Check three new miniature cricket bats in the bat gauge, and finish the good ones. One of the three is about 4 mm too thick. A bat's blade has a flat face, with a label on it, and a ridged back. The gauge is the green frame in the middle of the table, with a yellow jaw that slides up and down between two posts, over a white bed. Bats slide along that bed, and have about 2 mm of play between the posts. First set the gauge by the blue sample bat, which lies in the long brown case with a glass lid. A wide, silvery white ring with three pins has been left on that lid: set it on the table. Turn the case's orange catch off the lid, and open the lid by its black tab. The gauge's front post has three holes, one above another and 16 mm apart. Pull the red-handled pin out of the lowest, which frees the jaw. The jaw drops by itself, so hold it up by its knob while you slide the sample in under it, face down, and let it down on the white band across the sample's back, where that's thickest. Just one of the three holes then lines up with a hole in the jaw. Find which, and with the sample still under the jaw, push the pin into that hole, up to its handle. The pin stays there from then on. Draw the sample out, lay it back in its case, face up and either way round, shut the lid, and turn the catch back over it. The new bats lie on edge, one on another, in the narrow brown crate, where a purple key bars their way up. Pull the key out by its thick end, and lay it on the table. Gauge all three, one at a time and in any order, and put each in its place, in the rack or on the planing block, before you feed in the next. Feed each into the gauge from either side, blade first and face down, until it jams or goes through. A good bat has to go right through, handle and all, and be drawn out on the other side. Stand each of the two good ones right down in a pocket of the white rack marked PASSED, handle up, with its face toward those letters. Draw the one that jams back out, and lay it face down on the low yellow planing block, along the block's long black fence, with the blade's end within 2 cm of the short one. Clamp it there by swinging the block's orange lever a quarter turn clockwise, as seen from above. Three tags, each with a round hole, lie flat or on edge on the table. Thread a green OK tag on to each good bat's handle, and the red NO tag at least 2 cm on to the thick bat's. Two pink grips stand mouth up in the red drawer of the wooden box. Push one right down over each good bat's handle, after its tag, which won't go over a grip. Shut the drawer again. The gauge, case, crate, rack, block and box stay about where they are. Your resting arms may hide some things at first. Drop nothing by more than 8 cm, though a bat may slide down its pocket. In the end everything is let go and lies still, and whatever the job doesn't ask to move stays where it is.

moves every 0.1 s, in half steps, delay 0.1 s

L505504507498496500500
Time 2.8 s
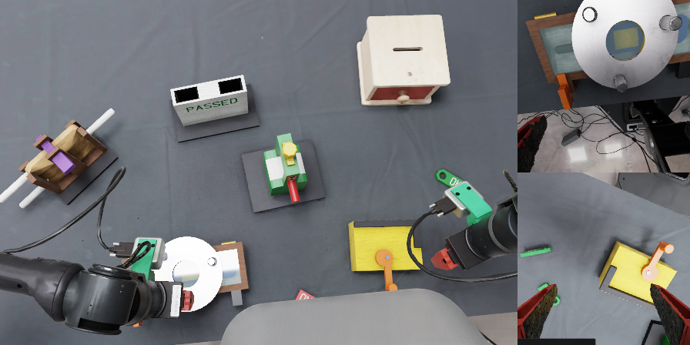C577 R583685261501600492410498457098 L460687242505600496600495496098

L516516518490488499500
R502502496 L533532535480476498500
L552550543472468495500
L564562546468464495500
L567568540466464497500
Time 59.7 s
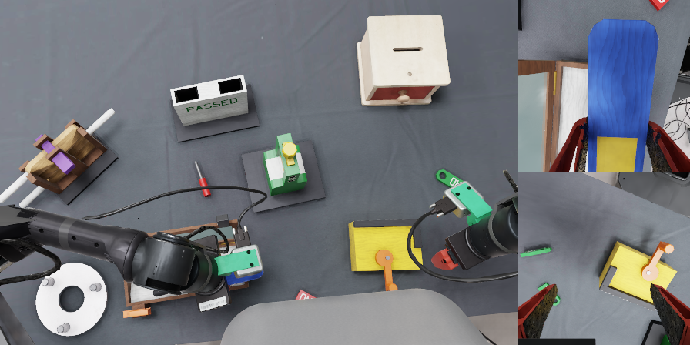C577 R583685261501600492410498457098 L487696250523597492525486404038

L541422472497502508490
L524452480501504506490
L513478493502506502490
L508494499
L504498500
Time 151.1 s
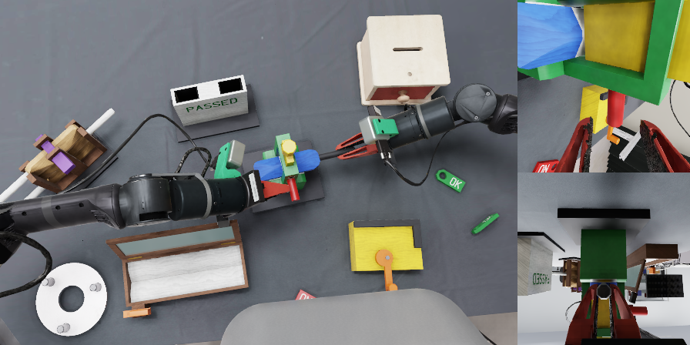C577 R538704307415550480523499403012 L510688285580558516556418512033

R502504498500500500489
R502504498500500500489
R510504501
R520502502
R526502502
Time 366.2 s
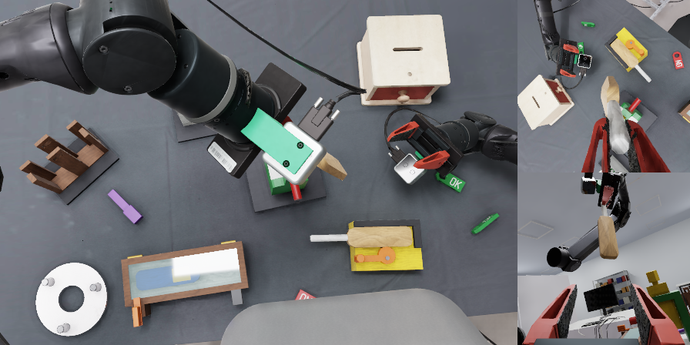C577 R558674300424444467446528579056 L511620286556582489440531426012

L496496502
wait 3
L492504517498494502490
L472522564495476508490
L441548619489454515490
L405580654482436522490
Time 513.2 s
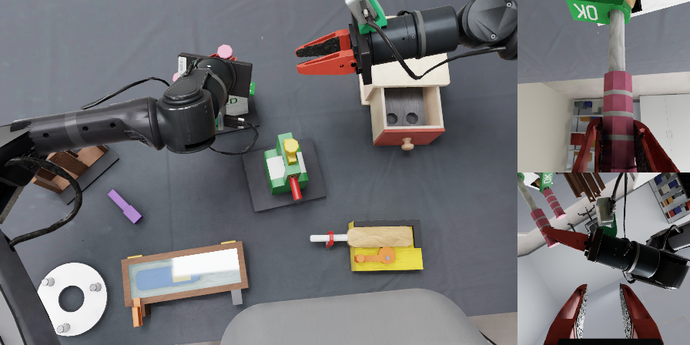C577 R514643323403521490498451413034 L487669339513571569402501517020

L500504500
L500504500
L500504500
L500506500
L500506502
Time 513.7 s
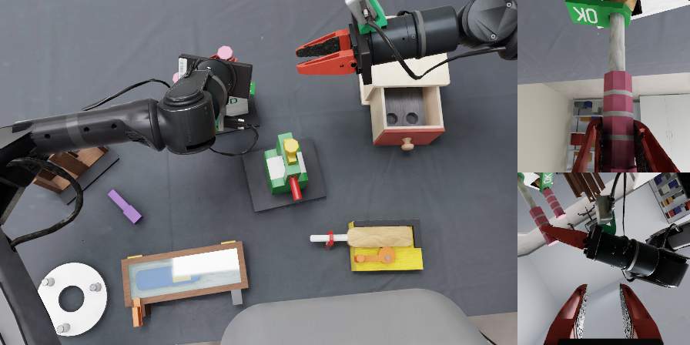C577 R514643323403521490498451413034 L487670339513571569402501517020

L500506502
L500504500
hold
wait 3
L500512500
L500524502
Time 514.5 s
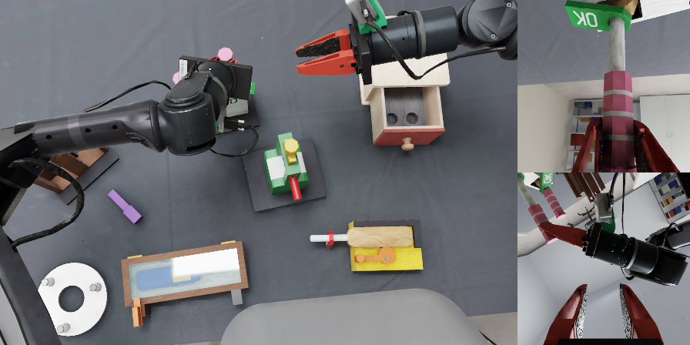C577 R514643323403521490498451413034 L487671339513571569402501517020

L500534500
L500536500
L502528498
L502528498
L502530500
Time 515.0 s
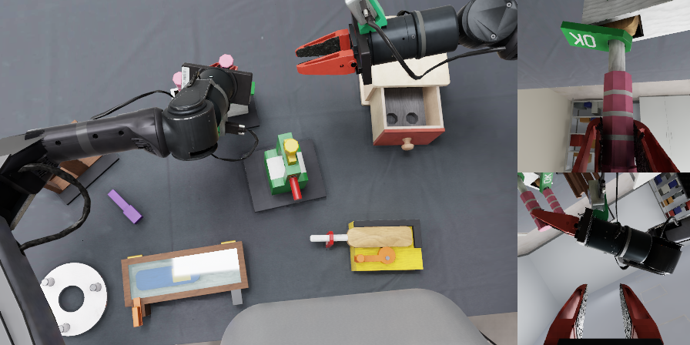C577 R514643323403521490498451413034 L486677339513571569401501517020

L502534500
L502526500
L502518500
L502512500
L502510500
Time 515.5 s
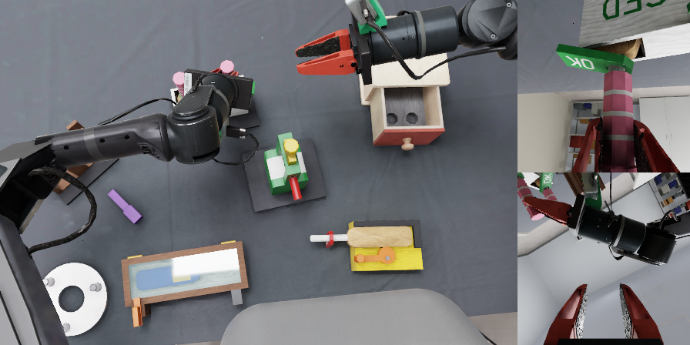C577 R514643323403521490498451413034 L487683339512571569401501517020

L500510502
L500508500
L500506498
L500506498
L500506498
L500506498498500500519
L500506498498500500519
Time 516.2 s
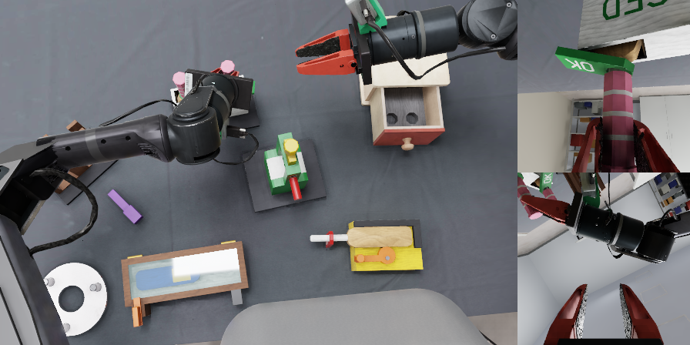C577 R514643323403521490498451413034 L487683340513571569402501517021

L500504498498500500516
hold
L500496502
L500496502
L500496502
L499488494
L497480486
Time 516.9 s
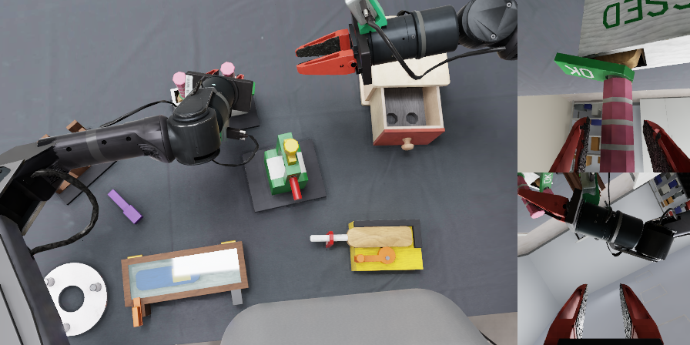C577 R514643323403521490498451413034 L487684339513572568402501517038

L494472483
L492468483
L485470485
L487474489
L488472495
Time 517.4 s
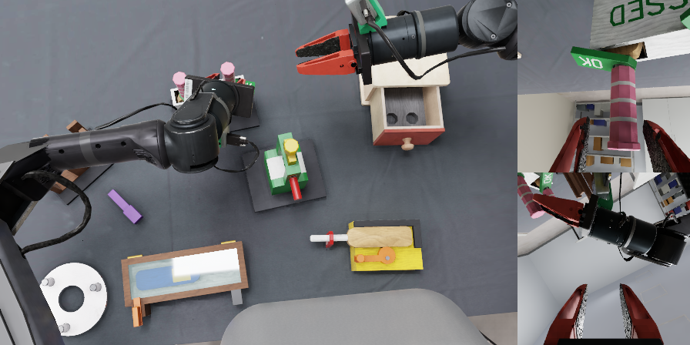C577 R514643323403521490498451413034 L487679335514572568402501519038

L492468499
L494462501
L494460501
L494472501
L494484503
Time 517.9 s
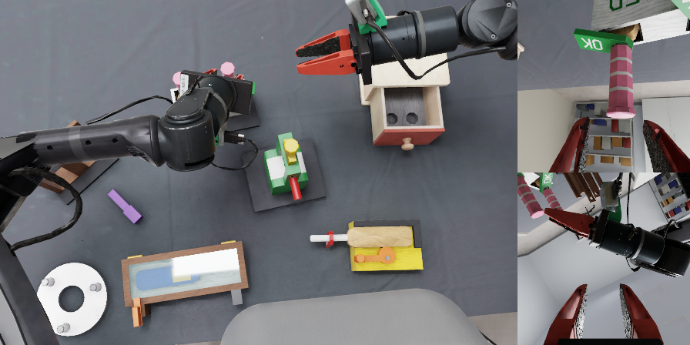C577 R514643323403521490498451413034 L487673334514572568402501519038

L494494499
L494496499
L494496499
L494496499
L496498500
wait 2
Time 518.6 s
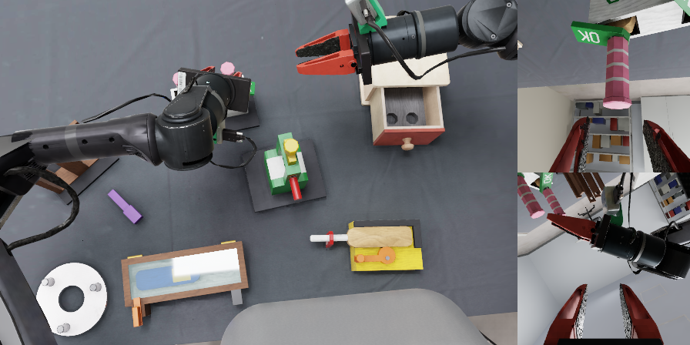C577 R514643323403521490498451413034 L486672334513572568402501518038

hold
R500502498502500498500
R501510492506496497500
R504524482511492495500
R508540475517488492500
R511552465521484488500
R518566459524480484500
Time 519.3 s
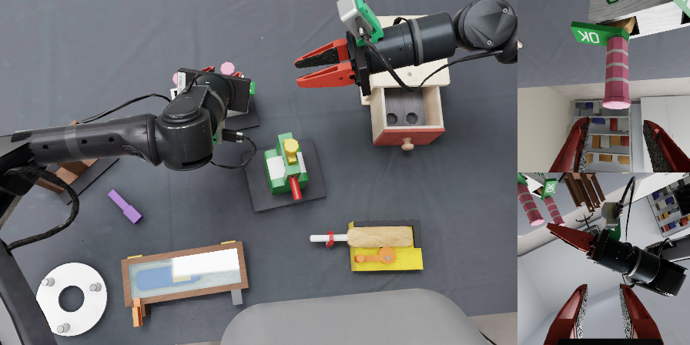C577 R514648319405527486502460408034 L486672334513572568402501518038

R524576454528476482500
R529584452532474481500
R535592451536470479500
R541598452538468477500
R547600452538466477500
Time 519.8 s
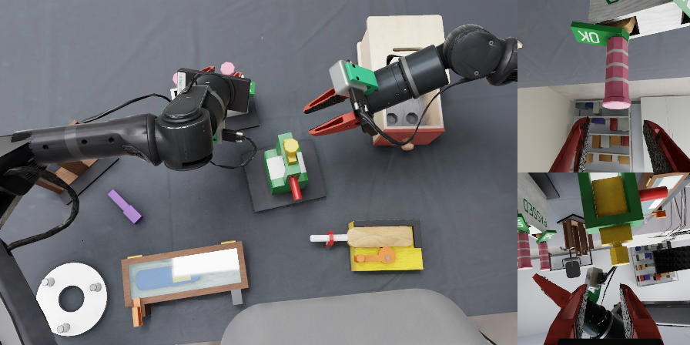C577 R521668308416548476520487403034 L486672334513572568402501518038

R554604455540462476500
R562604462543462474500
R565602468543462474500
R569598474543460474500
R570592482545460472500
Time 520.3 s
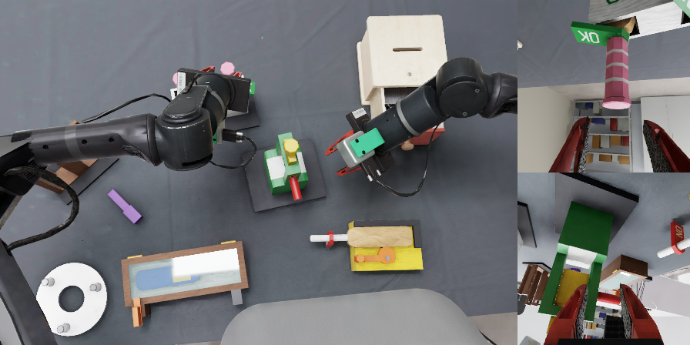C577 R535693299439575475553515416034 L486672334513572568402501518038

R571584489545460472500
R569574496543460472500
R570566504543464472500
R565556510543466472500
R563546514541466474500
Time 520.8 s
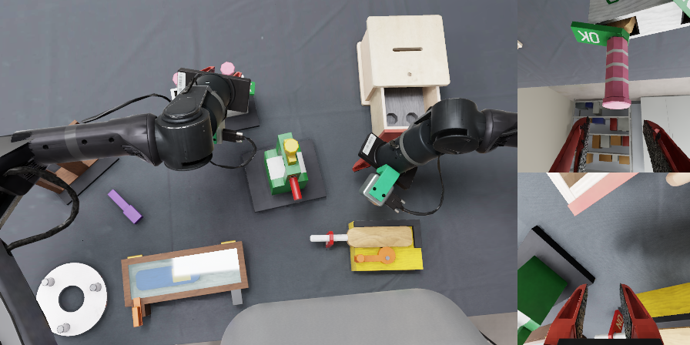C577 R552712299467594494583526450034 L486672334513572568402501518038

R557534517539468473500
R552524521536472475500
R546516520536476477500
R542510520534478477500
R537502517530480479500
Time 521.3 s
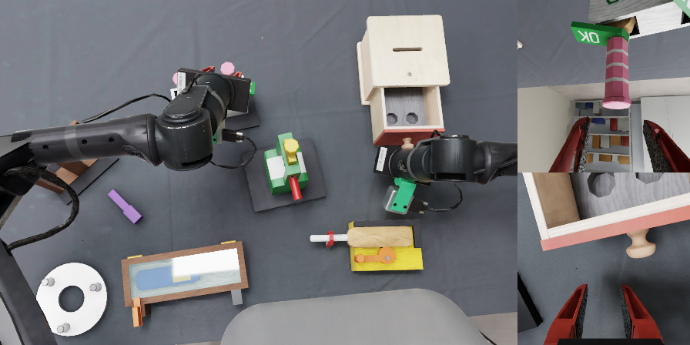C577 R565719305487597522597517482034 L486672334513572568402501518038

R530496519528484482500
R529492517526486484500
R525492512523490486500
R521492510519492488500
R516494505515494489500
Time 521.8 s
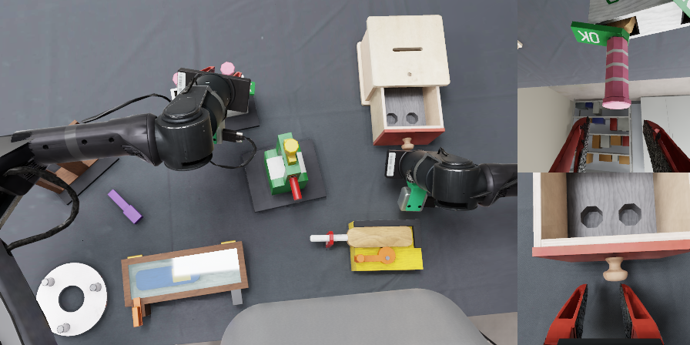C577 R572717310497590543600505498034 L486672334513572568402501518038

R512494505511496493500
R508496501506498497500
R506498501
R504502498
hold
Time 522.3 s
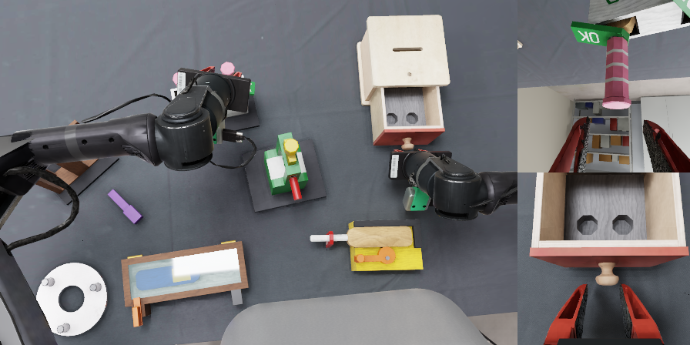C577 R573715311499587549600500501034 L486672334513572568402501518038

hold
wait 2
R503500512500500500516
R502498524500500500516
R500496524500500500509
R497494528
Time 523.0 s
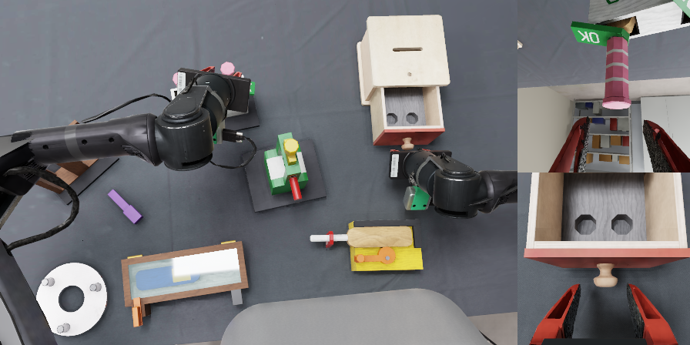C577 R574716312500587549600500501049 L486672334513572568402501518038

R495496532
R495496536
R493496535
R493494535
R495494538
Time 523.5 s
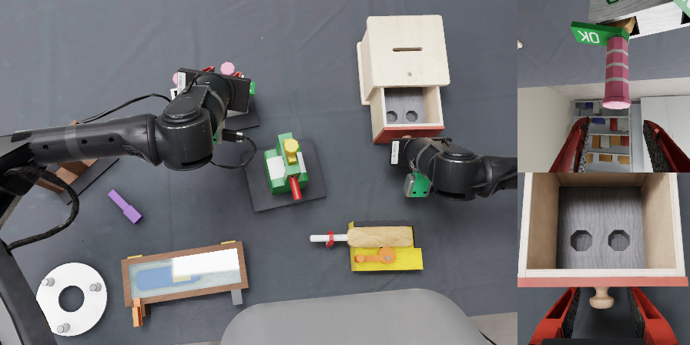C577 R575717318500588548600499501050 L486672334513572568402501518038

R495494528
R495494528
R495494532
R494492540
R494492540
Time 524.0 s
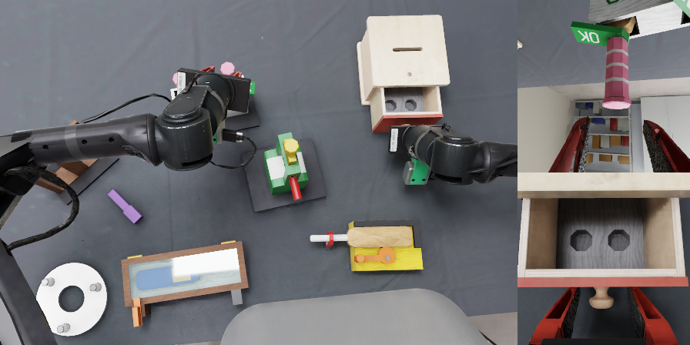C577 R574717324500588548600499501050 L486672334513572568402501518038

R494492540
R495492538
R495492528
R493492528
R495494532
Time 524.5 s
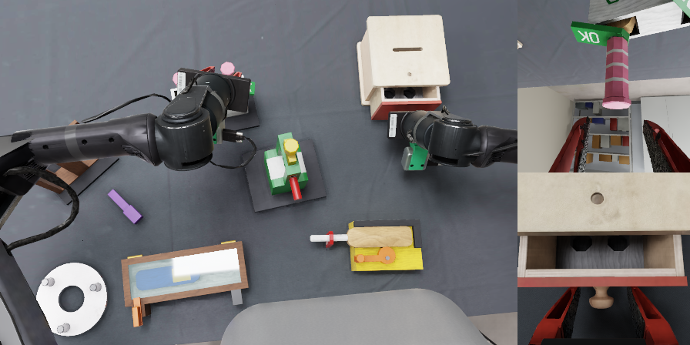C577 R574717331500588548600499501050 L486672334513572568402501518038

R494494540
R494494540
R495492538
R495492538
R494492526
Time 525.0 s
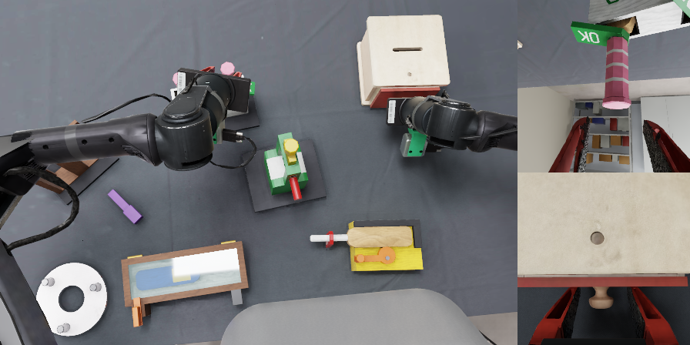C577 R574717338500588548600499501050 L486672334513572568402501518038

R494492520
R494494518
R494494520
R494494520
R495492514
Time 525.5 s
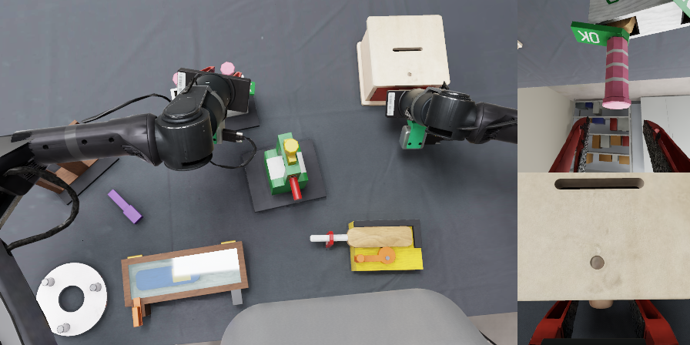C577 R574717341500588548600499501050 L486672334513572568402501518038

R495492510
R494486499
R495478489
R497474484
R502476480
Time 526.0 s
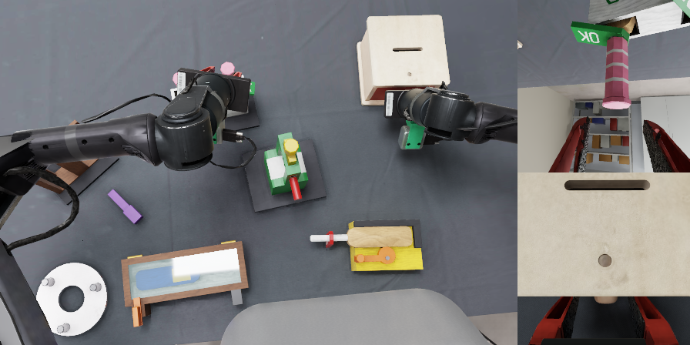C577 R573715340499588548600500502050 L486672334513572568402501518038

R505480484
R503480484
R502478482
R500478480
R502476480
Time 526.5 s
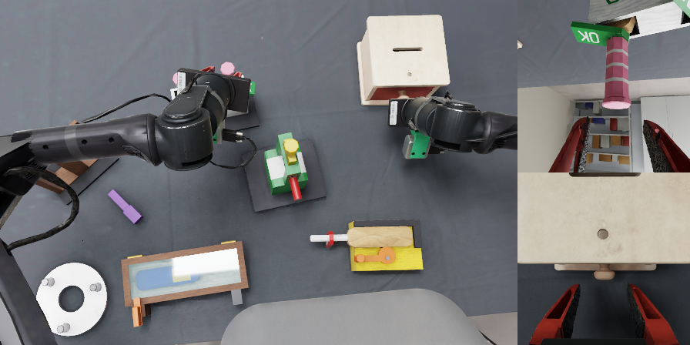C577 R573711335500587548600500502050 L486672334513572568402501518038

R503480484
R503486492
R500492500
R500494504
R500494504
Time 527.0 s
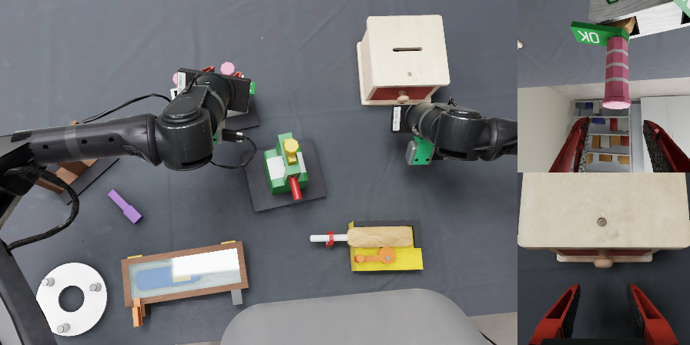C577 R574709332500587549600499502050 L486672334513572568402501518038

R500496504
R500496504
R500496502
hold
hold
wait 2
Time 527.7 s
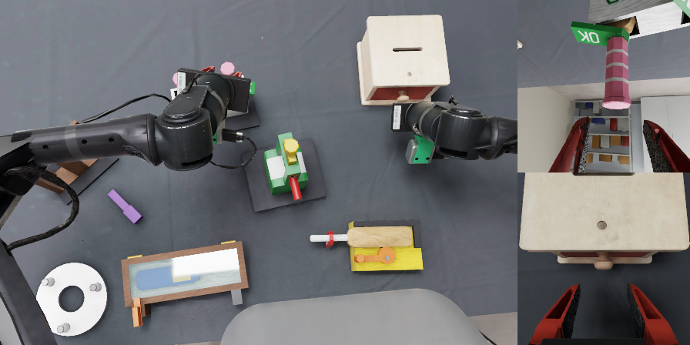C577 R574708332500587549600500502050 L486672334513572568402501518038

hold
hold
hold
hold
hold
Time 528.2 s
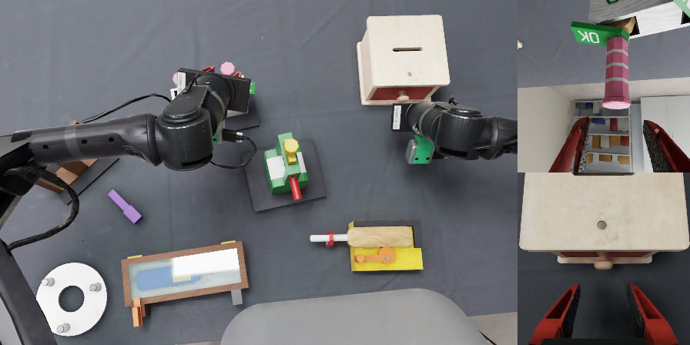C577 R574708332500587549600500501050 L486672334513572568402501518038

hold
hold
hold
hold
hold
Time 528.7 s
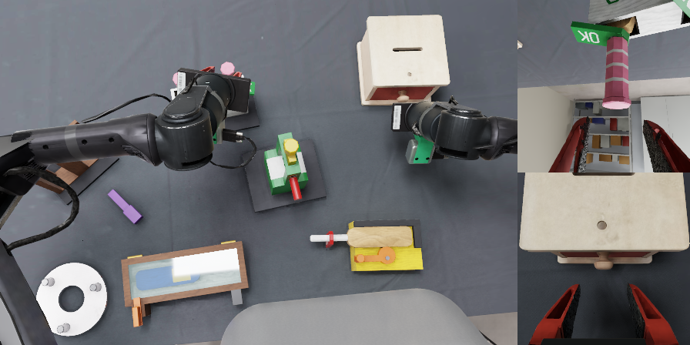C577 R574708332500587549600500501050 L486672334513572568402501518038

done
